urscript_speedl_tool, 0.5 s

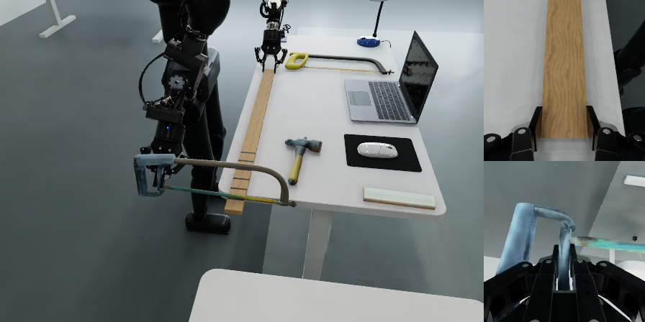R -234 653 721, -22 71 -67, 98 16 -15, 14. L 98 685 1444, -11 79 -61, -99 -1 17, 46. Camera 703, -1 63 78, 100 2 0

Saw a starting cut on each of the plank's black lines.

speedl(in_tool([-0.024, 0.219, -0.020, 0.00, 0.00, -0.02]), a=5) # right
rq_move(255) # right
speedl(in_tool([0.003, 0.002, 0.002, 0.00, 0.01, 0.00]), a=5) # left
rq_move(255) # left
